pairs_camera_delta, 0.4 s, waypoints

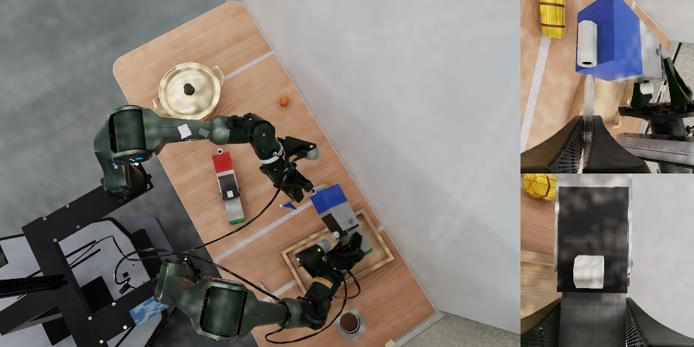R 225 166 991, 53 -63 57, 41 -40 -82, 42. L 90 54 969, 46 67 58, 59 26 -76, 7. Camera 1102, 0 -20 -98

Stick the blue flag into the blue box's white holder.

R: position x=+0 y=+0 z=+0 grip=-42 | L: position x=+14 y=-7 z=+8 rotation rx=+0.4 ry=+0.5 rz=-0.1 grip=-7
